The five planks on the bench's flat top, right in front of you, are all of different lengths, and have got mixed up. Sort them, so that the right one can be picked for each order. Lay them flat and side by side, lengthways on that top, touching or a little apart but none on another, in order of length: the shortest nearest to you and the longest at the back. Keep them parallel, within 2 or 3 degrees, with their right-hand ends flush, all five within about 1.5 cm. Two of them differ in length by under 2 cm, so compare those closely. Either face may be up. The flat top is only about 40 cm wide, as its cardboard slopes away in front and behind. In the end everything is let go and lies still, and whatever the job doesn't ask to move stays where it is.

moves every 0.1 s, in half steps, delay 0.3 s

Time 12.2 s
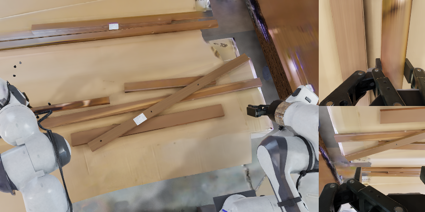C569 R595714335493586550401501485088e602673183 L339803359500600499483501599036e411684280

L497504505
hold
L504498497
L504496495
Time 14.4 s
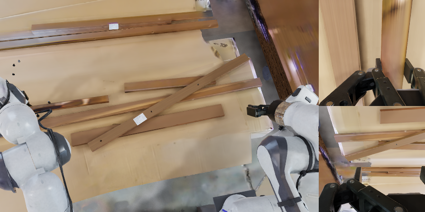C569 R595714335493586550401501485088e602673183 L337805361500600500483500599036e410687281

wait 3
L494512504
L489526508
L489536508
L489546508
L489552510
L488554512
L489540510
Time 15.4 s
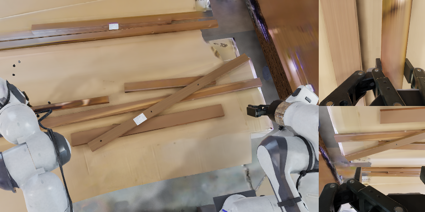C569 R595714335493586550401501485088e602673183 L337806361500600499484501599036e410687282

L492526507
L491516509
L491510509
L491510509
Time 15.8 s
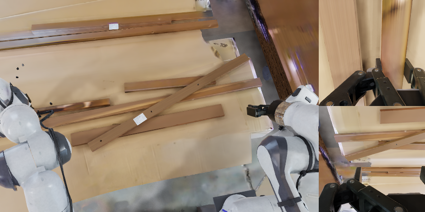C569 R595714335493586550401501485088e602673183 L338811360500600498484502599036e409689283

L493510510
L493510510
L493510510
L494510508
L495510506
L495508506500500500517
L495506506500500500517
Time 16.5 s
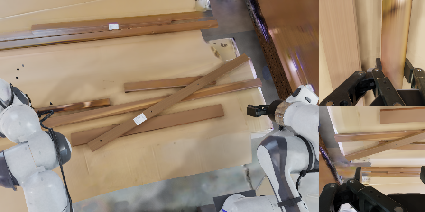C569 R595714335493586550401501485088e602673183 L337811360500600499484501599036e409690283

L497502507500500500517
L497500505500500500513
L500506500
L503510495
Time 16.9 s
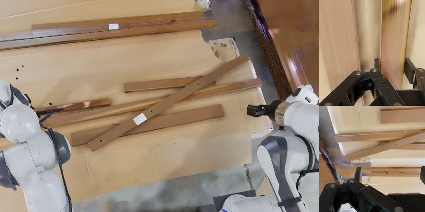C569 R595714335493586550401501485088e602673183 L336812361499600500484500599053e408690283

L503510495
L502506496
hold
hold
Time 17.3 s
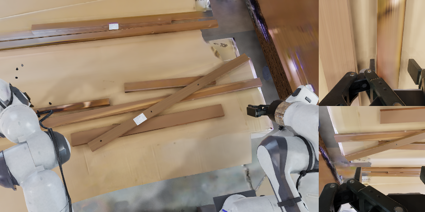C569 R595714335493586550401501485088e602673183 L336812361499600500484500599054e408691283

L503496499
R491508505499494497500 L504482497
R485516508499488497500 L504468497
R469532519496478494500 L505438494
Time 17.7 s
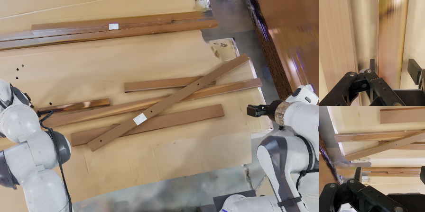C569 R595714335493586550401501485088e602673183 L336813361499600500484500599054e408691283

R459544527495468491500 L507412490
R458546529495468491500 L509406485
R455550534495466491500 L526404483
R455550534495464491500 L546410482
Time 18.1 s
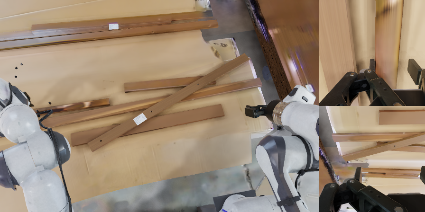C569 R593716335492587549402503480088e603672184 L336810363500600501484499599054e408690283

R458550533496464489500 L558422481494500504500
R458550533496464489500 L573430481494498504500
R458550533494464489500 L580436480494498504500
R458550533494464489500 L582438481494498504500
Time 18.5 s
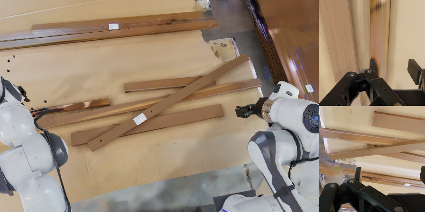C569 R585724340487588545408506462088e608666192 L340795365502600502485498599054e410682279

R459550536495462487494 L585438480495498506500
R457548540495462487494 L585436480495498506500
R459544540495462487495 L583438479496498505500
R460544543495462487500 L584436477496498505500
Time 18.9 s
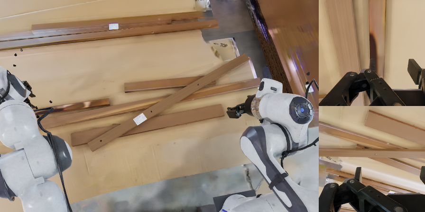C569 R577732343484590540416509446088e611661201 L351786367502600502485499599054e415676275

R460544543495462487500 L581438478496498505500
R460544543495464487500 L579438477496496505500
R457548544495462487500 L580438480496496505500
R454552547495460487500 L580440480496498505500
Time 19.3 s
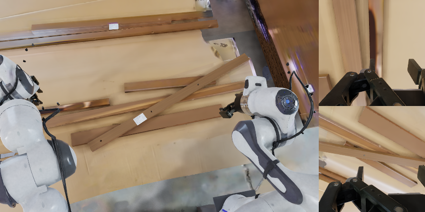C569 R571738346482592535426511433082e612656210 L362779369501600502485499599054e420671271

R458546542497464488500 L569448480496498505500
R452552546495460487500 L554456479
R447556548495456487500 L543466478
R456544541496464489500 L527478475
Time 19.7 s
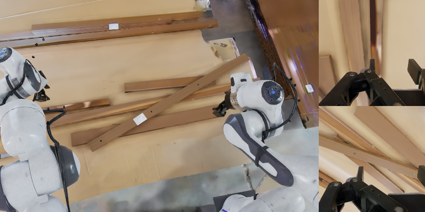C569 R565745350481594530441513421082e611651223 L374770370501600501485499599054e424666267

R453548544494464490494 L516486475
R447552546494460490494 L508494473
R455542539494468493495 L504496473
R451548543495466491500 L503496475
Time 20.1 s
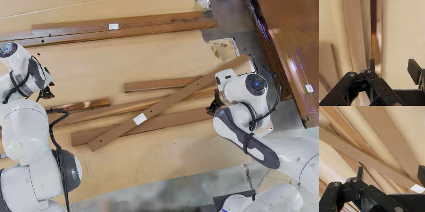C569 R557753355483596524460515409082e606648237 L380765371502600501485499599054e426664265

R446554545494462489500 L503496475
R455544539495468491500 L505494480
R451550543494464490500 L504494486
R446556545494460490500 L501496494
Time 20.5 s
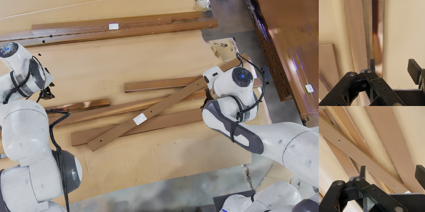C569 R550760359484597518478514403077e599647248 L380765369500600500484500599054e426663264

R455546539495468491500
R453552540494464490500 L496504503
R447556542493460488500 L497504507
R456544532494468490500 L497504505
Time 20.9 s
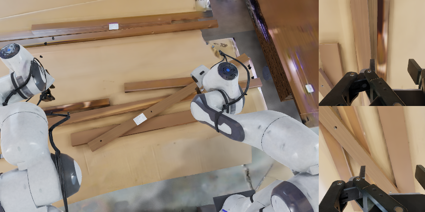C569 R543767364486598513497513401077e589648258 L381764367500600499484501599054e427662262

R450548536492466489495 L499502506
R443554537492460489495 L497502505
R452544531493466492495 L498502504
R448552535491464491500 L498502504
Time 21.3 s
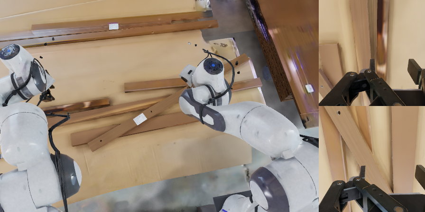C569 R538774368490599510512511401077e581651266 L381764367500600500484500599054e427662261

R447558537490462489500 L498502504
R456548532491468491500 L498502504
R458556533491466491500 L498502504
R463560531491464491500 L498502504
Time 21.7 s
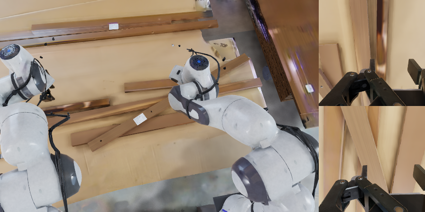C569 R531781372494600506531507405072e572655273 L381764367500600500484500599054e427662261

R473548525492470494500 L498502504
R479548521495480497500 L498502504
R485544517496490498500 L498500504
R487540514496494500500 L498500504
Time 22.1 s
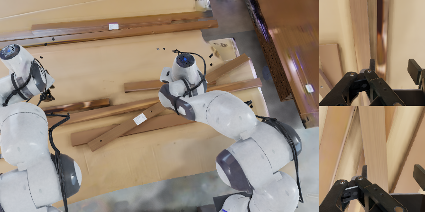C569 R524789375499600502547502412072e564661280 L381764367499600500484500599054e427662261

R488536512 L498498504
R490526513
R492524512
R493520510
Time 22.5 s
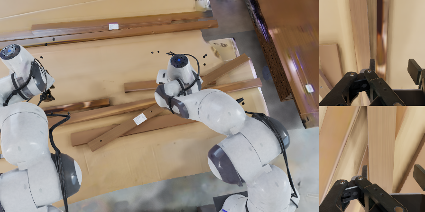C569 R522796377501600500552499414072e560666285 L381765367499600500484500599054e427662262

R493522510
R492522507
R492524507
R492522507
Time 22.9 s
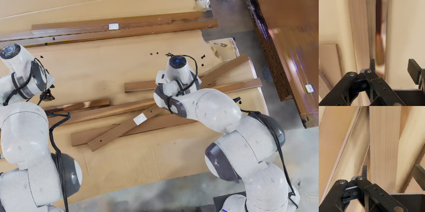C569 R522799377502600500552499415072e559668286 L381764368499600500484500599054e427662262

R492516507
R494510508
R494506508
R494504508
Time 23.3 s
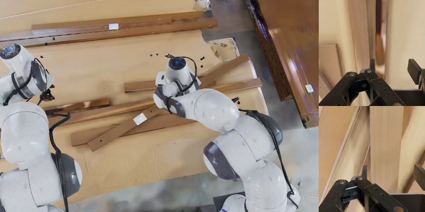C569 R522801377502600500552499415072e558669287 L381764368499600500484500599054e427662262

R497504507
R497504505
hold
hold
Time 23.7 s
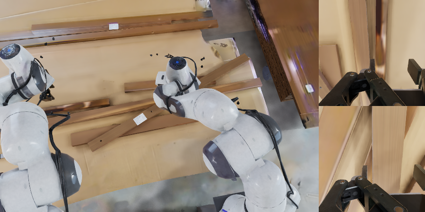C569 R521802378500600499553499415072e558669288 L381764368499600500484500599054e427662262

hold
hold
hold
hold
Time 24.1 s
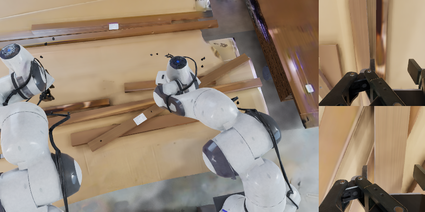C569 R521802378500600499553500415072e558670289 L381764368499600499484500599054e427662262

R499510502
R497520505
R497530505
R497536505
R500526500
R502514496
R502504496
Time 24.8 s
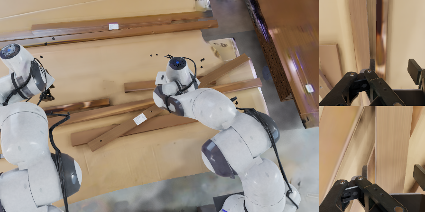C569 R520805379500600499553500415072e557671290 L381764368499600499484500599054e427662262

R502496496
R502496496
R502496496
R502496496
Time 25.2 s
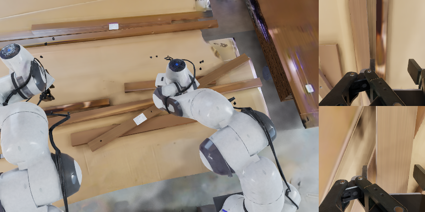C569 R520808379500600499553500415072e557673291 L381764368499600499484500599054e427662262

R502496496
R502496496
R502496496
R502496496
R502496496
R502496496500500500460
R502496496500500500460
R502496496500500500460
R502496496500500500460
R502496496500500500460
R502496496500500500460
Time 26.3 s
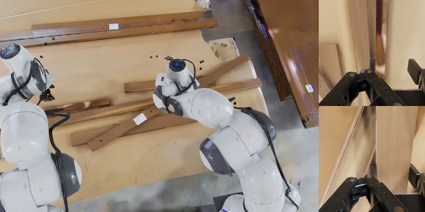C569 R521808379500600499553499415049e557673291 L381764368499600499484500599054e427662262

R502496496500500500460
R502496496
R502496496
R501496498
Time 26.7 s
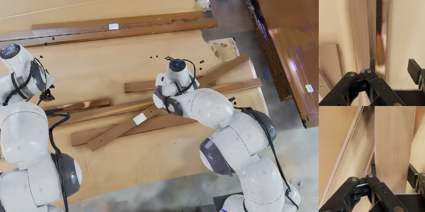C569 R521808378500600499553500415049e557673291 L381764368499600499484500599054e427662262

R501496498
R501478498
R502462496
R507434494
R513408491
R517414492
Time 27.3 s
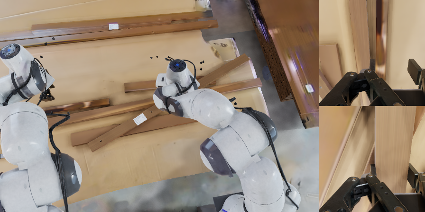C569 R521807378500600499553500415049e558671290 L381764368499600499484500599054e427662262

R546430486
R573450481503504495490
R582470481501504494490
R592480479503506495490
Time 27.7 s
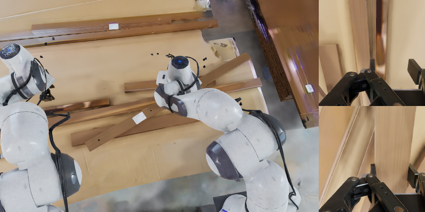C569 R521798376498600499552500415049e561667286 L381764368499600499484500599054e427662262

R593482480504506495490
R595482481504506495490
R573482486504502497490
R574480488504502497490 L511504501
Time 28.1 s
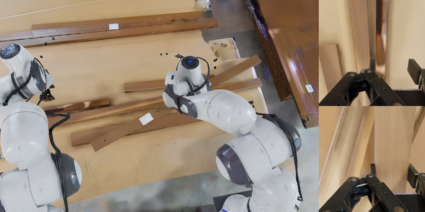C569 R533795371498600498549499413049e567661282 L381764368499600499484500599054e427662262

R578478488505502498490 L520508500
R588478486506504496490 L529512500
R572478492506504496490 L525512498
R575478491506504496490 L542520495
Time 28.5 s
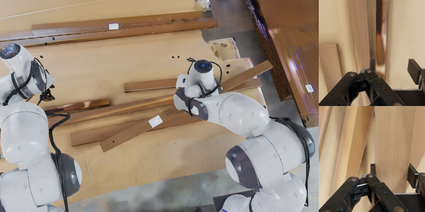C569 R545795367498600497547498412049e572658279 L382765368499600499484500599054e427662262

R578476490505504498490 L558526494
R587478488505504498490 L573534495502498501500
R573478495505502498490 L561528493
R576476494505504498490 L563528492503498504505
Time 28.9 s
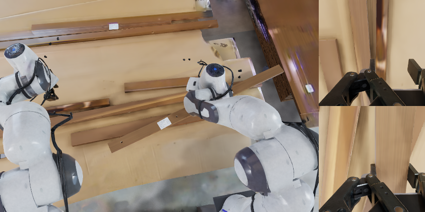C569 R556795363499600497543498410049e577655276 L387766368501600499484501599054e428662262

R579474493506504496490 L569528490503496504505
R588474491506504496490 L580530489503496504505
R572476496505502498490 L563522488
R576476494505504498490 L566524487
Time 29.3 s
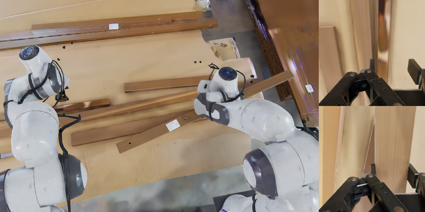C569 R566794360499600497541498409049e581653273 L396770369501600499483502599056e430662262

R580474494505504498490 L567524485
R590474492506504496490 L577528486
R574474497507504499490 L562522485
R577474496507504499490 L564522486
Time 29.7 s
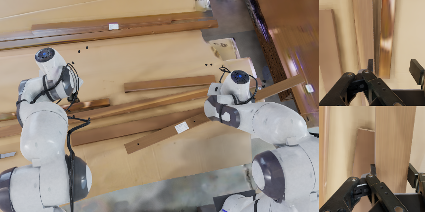C569 R577794356499600497539497408049e586651270 L407775370501600498482502598059e433662262

R580474495507504499490 L566524487503498504500
R589474493506504496490 L574530488
R575474500506504496490 L558524490
R579474497506504496490 L562528491503498504506
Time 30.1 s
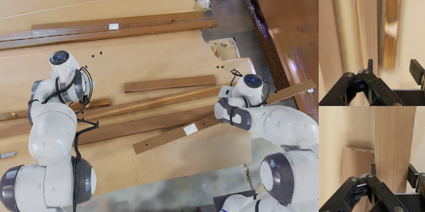C569 R588794352498600497536498407049e590650267 L418779369501600498482502598059e436662262

R583472497507504499490 L563532492503498504506
R594474493507504499490 L571538494503498504506
R580474500505504498490 L555534495
R582472499506504496490 L560536495
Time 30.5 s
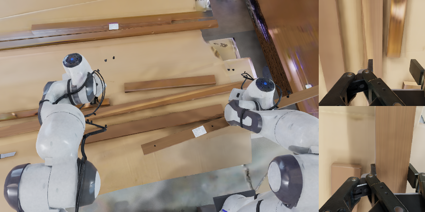C569 R599794347499600497533497406049e594649263 L430782368502600498480502598064e439663262

R585472498506504496490 L563536497
R596472494506506496490 L574540497502498505500
R580474500506504496490 L558532499502498505500
R585472498506504496490 L554538499504498506505
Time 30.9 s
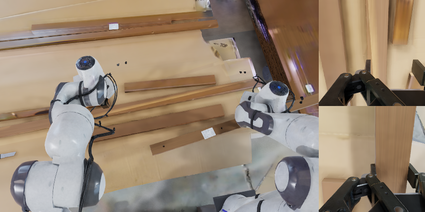C569 R610793344498600497530498405049e598648261 L441786368502600498480502598065e442664263

R590472496506504496490 L549544503505498504505
R600472494506506496490 L553550505505498504505
R585474498506504496490 L540544503
R590472496506504496490 L531546504
